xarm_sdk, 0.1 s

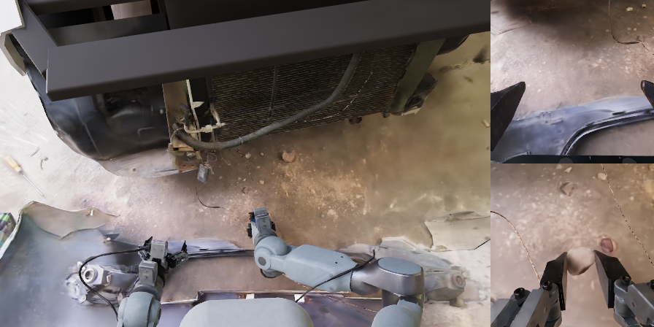R 531 -56 92, 63 8 -78, 16 -99 2, 27. L 428 224 230, 81 -10 -58, -15 -99 -3, 101. Camera 28 5 1472, 47 -2 -88, -3 -100 0
right.set_servo_cartesian([531.3, -55.8, 92.1, 178.7, -39.1, 9.7])
right.set_gripper_position(223)
left.set_servo_cartesian([427.7, 224.2, 230.0, -177.1, -54.7, -10.7])
left.set_gripper_position(850)

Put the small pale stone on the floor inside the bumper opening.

right.set_servo_cartesian([465.6, -48.9, 100.3, 180.0, -39.2, 7.0])
right.set_gripper_position(0)
